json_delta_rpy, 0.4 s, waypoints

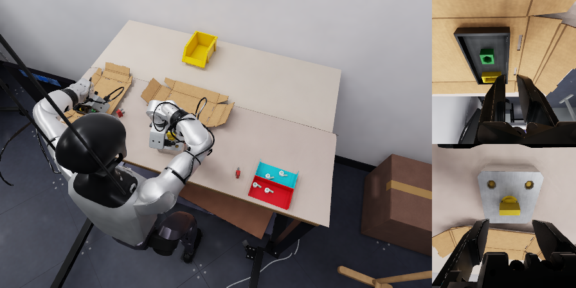R 290 8 106, 26 5 -97, -19 98 0, 56. L 278 380 57, -3 37 -93, -100 -6 1, 14. Camera -145 -360 937, 46 19 -86, 38 -92 0

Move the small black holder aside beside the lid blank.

{"right": {"position": {"x": -0.1, "y": -0.1, "z": 0.0}, "rotation": {"roll": 0.1, "pitch": 0.1, "yaw": 0.0}, "grip": 0.69}, "left": {"position": {"x": 0.9, "y": 16.4, "z": -35.0}, "rotation": {"roll": 0.5, "pitch": 0.2, "yaw": 1.0}, "grip": 0.18}}
